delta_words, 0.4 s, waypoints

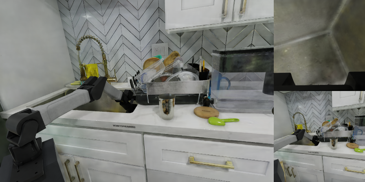R -56 516 859, 42 80 42, 82 -14 -56, 33. Camera 543, -3 32 95, 100 8 0

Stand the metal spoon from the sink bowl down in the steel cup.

R right 3 down 13 away 3 tipaway 1 cw 1 open 1
